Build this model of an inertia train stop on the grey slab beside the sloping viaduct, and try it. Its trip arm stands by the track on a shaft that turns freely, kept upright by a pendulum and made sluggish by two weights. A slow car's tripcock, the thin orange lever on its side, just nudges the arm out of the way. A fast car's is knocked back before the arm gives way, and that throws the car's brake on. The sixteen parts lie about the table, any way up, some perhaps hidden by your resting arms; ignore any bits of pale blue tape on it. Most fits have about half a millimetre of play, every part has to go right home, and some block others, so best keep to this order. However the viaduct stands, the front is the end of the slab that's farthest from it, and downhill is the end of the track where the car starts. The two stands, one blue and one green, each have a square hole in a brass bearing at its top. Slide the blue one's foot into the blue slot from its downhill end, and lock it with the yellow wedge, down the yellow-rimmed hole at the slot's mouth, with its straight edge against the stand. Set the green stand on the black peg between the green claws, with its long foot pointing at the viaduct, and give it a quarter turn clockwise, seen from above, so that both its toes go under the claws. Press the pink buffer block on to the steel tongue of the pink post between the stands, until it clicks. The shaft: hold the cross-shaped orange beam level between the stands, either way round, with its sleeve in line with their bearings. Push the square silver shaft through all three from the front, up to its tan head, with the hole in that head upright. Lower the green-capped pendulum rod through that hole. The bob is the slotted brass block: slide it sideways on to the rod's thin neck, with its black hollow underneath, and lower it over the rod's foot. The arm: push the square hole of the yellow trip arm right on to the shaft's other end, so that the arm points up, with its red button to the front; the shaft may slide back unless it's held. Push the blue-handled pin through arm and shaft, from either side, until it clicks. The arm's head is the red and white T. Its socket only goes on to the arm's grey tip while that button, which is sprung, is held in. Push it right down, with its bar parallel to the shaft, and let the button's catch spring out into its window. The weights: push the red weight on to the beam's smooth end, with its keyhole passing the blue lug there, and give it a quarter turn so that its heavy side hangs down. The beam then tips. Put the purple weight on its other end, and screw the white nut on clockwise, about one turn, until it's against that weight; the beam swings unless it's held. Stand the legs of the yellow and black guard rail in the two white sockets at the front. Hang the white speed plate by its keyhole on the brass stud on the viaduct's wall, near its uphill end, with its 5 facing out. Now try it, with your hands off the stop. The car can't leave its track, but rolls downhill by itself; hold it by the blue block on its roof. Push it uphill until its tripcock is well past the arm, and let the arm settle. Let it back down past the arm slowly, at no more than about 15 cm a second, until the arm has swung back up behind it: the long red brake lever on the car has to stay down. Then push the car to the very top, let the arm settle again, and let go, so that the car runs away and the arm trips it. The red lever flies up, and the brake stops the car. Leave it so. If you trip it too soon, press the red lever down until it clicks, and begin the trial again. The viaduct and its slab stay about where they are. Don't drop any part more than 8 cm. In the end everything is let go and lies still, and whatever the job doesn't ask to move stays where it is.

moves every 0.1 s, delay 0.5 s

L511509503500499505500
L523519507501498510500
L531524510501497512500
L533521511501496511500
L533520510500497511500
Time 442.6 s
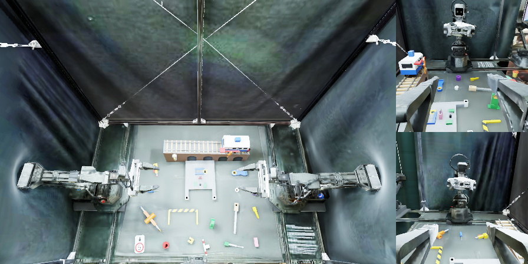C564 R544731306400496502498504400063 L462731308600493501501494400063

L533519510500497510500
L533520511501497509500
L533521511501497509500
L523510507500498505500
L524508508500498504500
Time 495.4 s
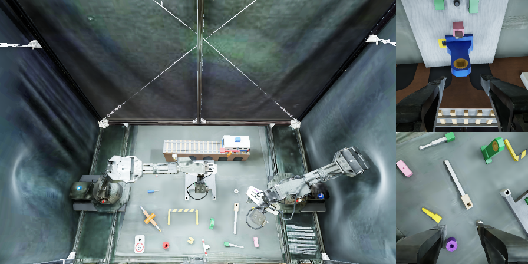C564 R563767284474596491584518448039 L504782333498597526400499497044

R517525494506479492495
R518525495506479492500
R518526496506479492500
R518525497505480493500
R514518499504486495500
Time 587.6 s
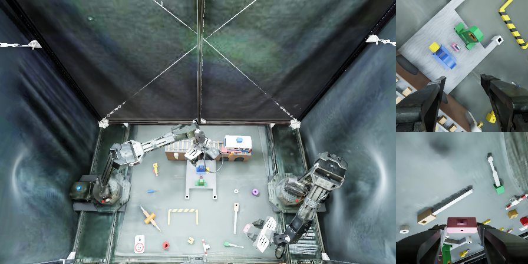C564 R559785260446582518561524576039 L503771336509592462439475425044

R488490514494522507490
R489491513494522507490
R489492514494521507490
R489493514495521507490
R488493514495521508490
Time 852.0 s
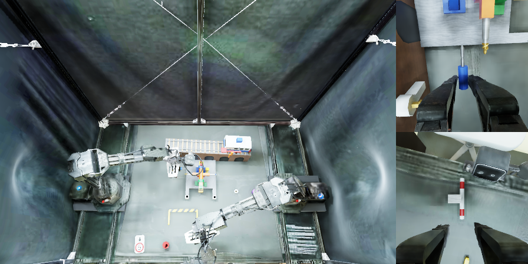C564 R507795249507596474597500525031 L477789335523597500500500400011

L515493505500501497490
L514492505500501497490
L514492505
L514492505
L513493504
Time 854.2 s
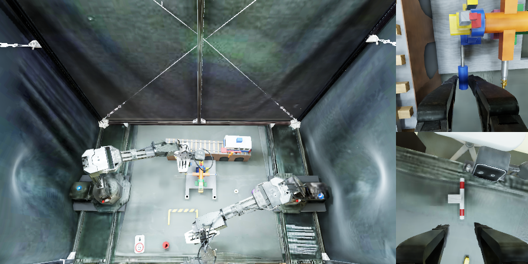C564 R507795249507596474597500525031 L489789341526597500499501400011

L502497499
L501496499
L501496499
L502497499
L501497499
L502497499
L501497499
L504498498
L507498498499501499490
L507498497
L505500497
L502500497
L502500497
L502499498
L502499498
L501500497
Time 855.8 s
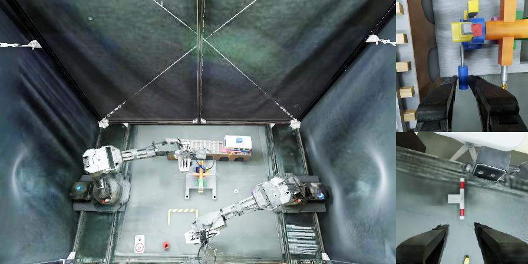C564 R507795249507596474597500525031 L491788341528596500499501400012

L501500497
L501500497
L501500497
L501500497
L501500497
L501500497
L501500497
L501500498
L501500498
L501500498
L501500498
L501501498
L502502496
L502502497
L502501497
L501500497
L501500497
L501500497
L501500497
L501500497
L501500497
L501500497
L501500498
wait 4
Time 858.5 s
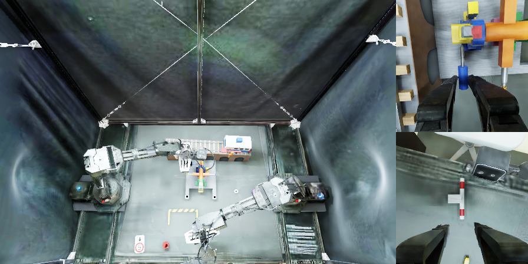C564 R507795249507596474597500525031 L492788341527596500499500400012

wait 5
L502499500
L503498500
L504498499499501501490
L504499499
L502499499
hold
hold
hold
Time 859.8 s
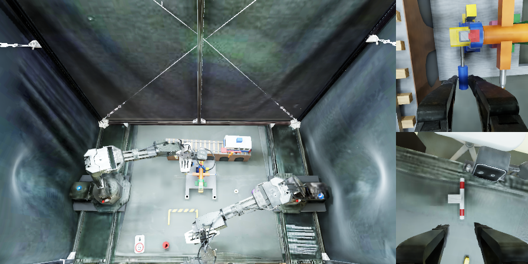C564 R507795249507596474597500525031 L493788340528596500498500400012

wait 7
L502500500
L503500500
L504501500
L504500500
L503501500
hold
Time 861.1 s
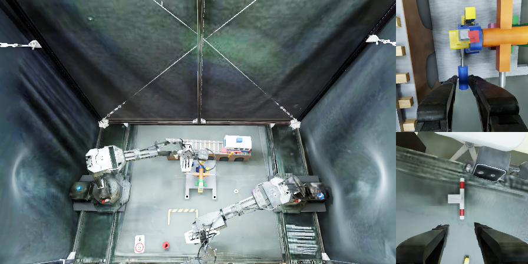C564 R507795249507596474597500525031 L494788340527596499498499400012

hold
hold
hold
hold
L504501500500499499490
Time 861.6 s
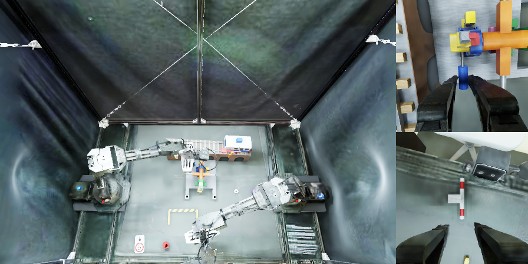C564 R507795249507596474597500525031 L495788340527596499497499400012

L508501499
L507501500500500498490
L507500500
L508500499500500498490
L508500500
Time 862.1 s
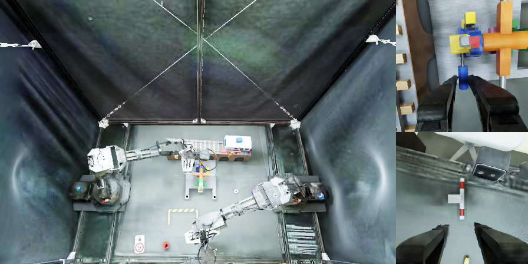C564 R507795249507596474597500525031 L495788340527596499497499400012

L508499499
L509498499
L506499499
L503499499
L502499499
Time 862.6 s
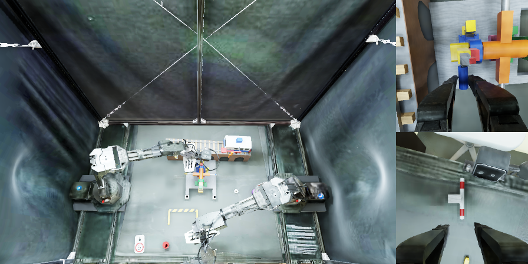C564 R507795249507596474597500525031 L498788340528596499498499400012

L502499499
L503499499
L503499499
L502499499
L502499500
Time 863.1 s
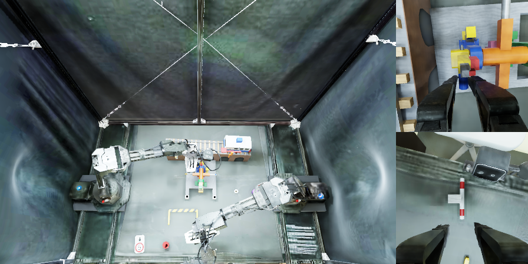C564 R507795249507596474597500525031 L500788340528596499497499400012

L503499499
L503499499
L502499499
L502499499
L503499499
L503499499500500498517
L502499500500500499517
L502499499500500499513
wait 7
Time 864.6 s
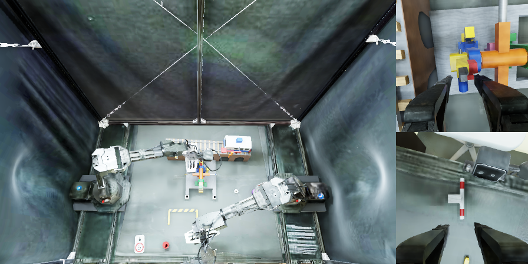C564 R507795249507596474597500525031 L501788340529596499497500400027

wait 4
L495487500
L492474500
L487461498
L485453497500501499500
L478449489502505499500
L472447481503509499500
L468452471505514500500
L464459461505517501500
L466471461506518502505
L470480465506518502505
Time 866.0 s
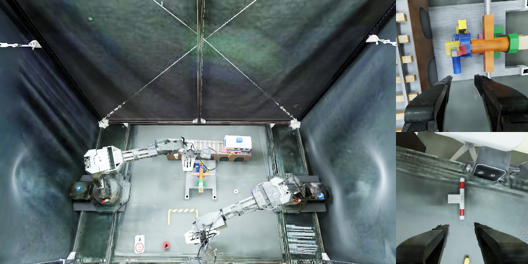C564 R507795249507596474597500525031 L496777338528596498496499400027

L477488474505514502500
L479491474505516502500
L479492471506518502500
L480494467507521502500
L482497467508521502500
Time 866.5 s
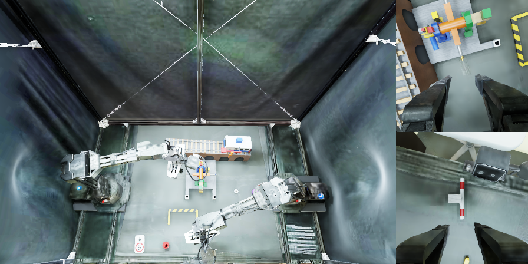C564 R507795249507596474597500525031 L485758326529596499477506403029

L486500469508521502506
L489502470508521502506
L493503470508521502505
L495504470508521501500
L498505469508521501500
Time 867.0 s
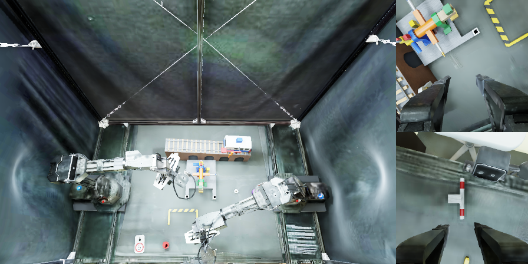C564 R507795249507596474597500525031 L476751311529596500450515415032

L501506469508521500500
L505508467508521500500
L507508466508521500500
L510509463508521499505
L512507462507521498505
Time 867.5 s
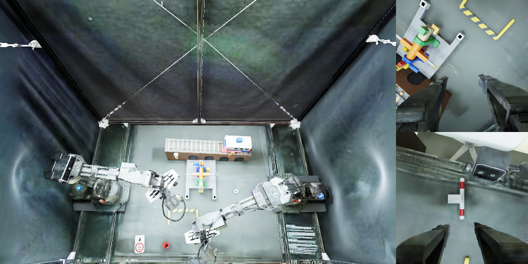C564 R507795249507596474597500525031 L473750298529596502426524437039

L513508460507521498500
L514509460507520498500
L510506471505514499500
L510506471505513498500
L512507467506514497500
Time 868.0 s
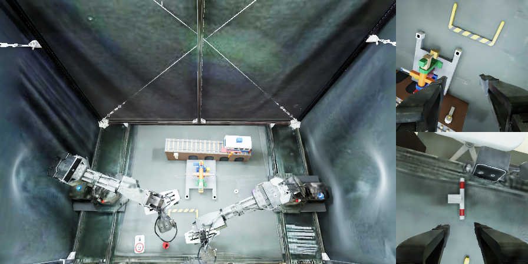C564 R507795249507596474597500525031 L475752284531595503411530464041

L510507469505513498500
L509508466505514498500
L511510465505514498500
L510509466505513497500
L508509464505514497500
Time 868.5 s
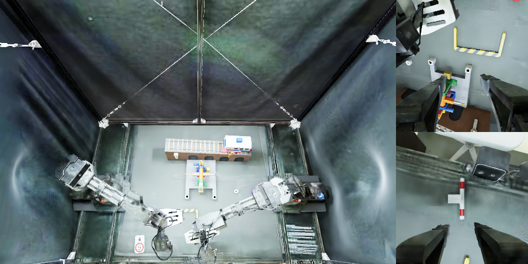C564 R507795249507596474597500525031 L480755268534594503406535494044

L509508463505514497500
L508508465504513497500
L506506476503509498500
L504504480502507498500
L504503482503506498500
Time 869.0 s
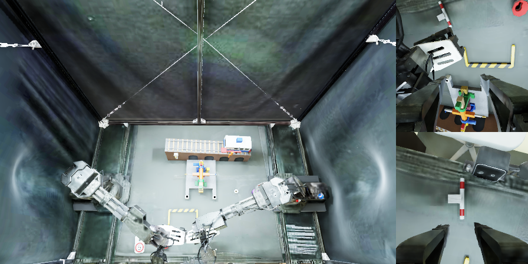C564 R507795249507596474597500525031 L484758254538592502409537516044

L503503481503506498500
L502504482502506498500
L501503485502505499500
L502502488501504499500
L501502489502504499500
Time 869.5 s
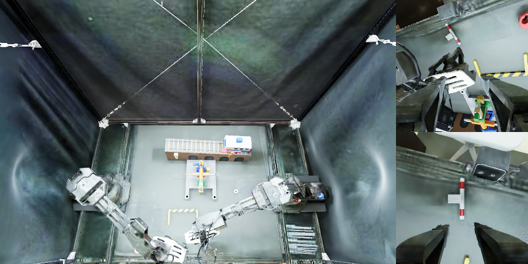C564 R507795249507596474597500525031 L487761242541591500413539531044

L502501490502504499500
L501501489501504499500
L501501492501503499500
L501501494
L501500496
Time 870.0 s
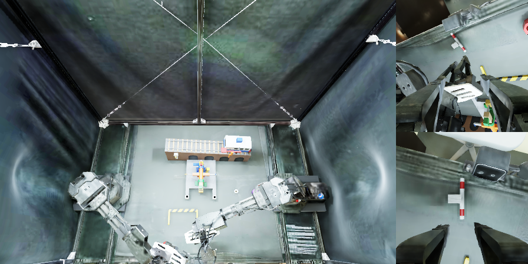C564 R507795249507596474597500525031 L487762236542591499416539538044

L501500498
L501499497
L501499497
L501500498
L500500498
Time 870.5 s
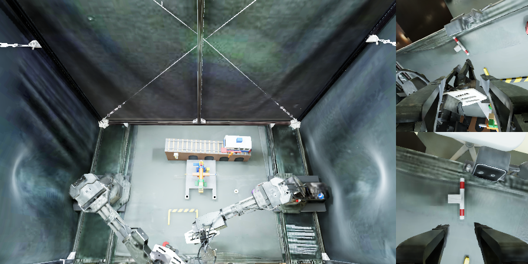C564 R507795249507596474597500525031 L488763233543590499418540542044

L500500498
L500500498
L500500498
L500500498
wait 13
R501509497
R501516496
R503520496
R504519495
R503517495
R503514496
R503513497
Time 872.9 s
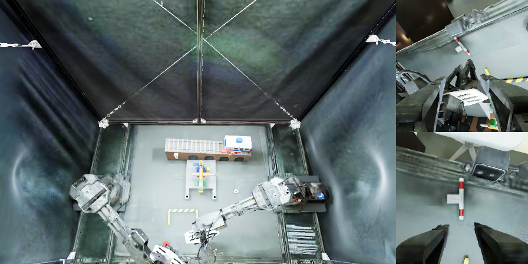C564 R507796248506596474597501525031 L488763233544590499419540543044

R503511498
R503511497
R502511497
R503512497
R503509498
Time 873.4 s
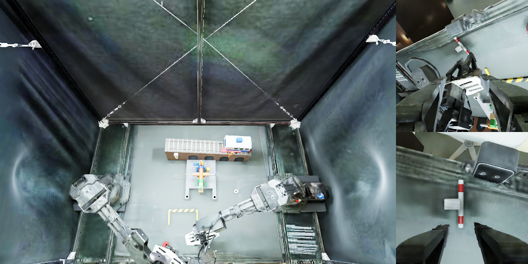C564 R507802247506596474597501524031 L488763233544590499419540543044

R503506498
R503504499
R503504499
R503504499
R502503499
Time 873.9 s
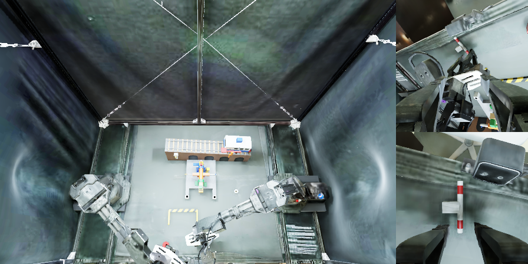C564 R507805246506596474597501524031 L488763233544590499419540543044

R502503499
R503503499
R503503499
R502503500
R502503499
R502503499
R503503499
R504504498
R504505499
R504505498
R503504498
R503503499
R503503499
R503503499
R502502498
R503502499
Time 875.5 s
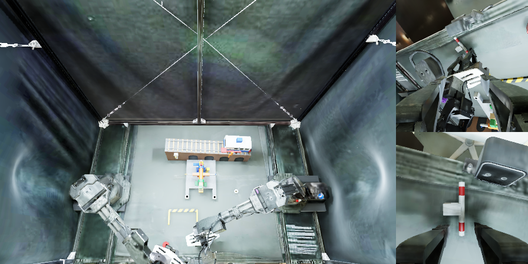C564 R508807246506596474597500524031 L488763233544590499419540543044

R502502498
R502502499
R502502499
R502502499
R502502499
R502502499
R502502499
R501502500
R501502500
R501502500
R501502500
R501502500
hold
R501502500
R501502500
R501501500501500500469
R500501500501500501469
R500500500501500501483
R500500501500500500494
R500499500500500500494
R500500501500500500494
hold
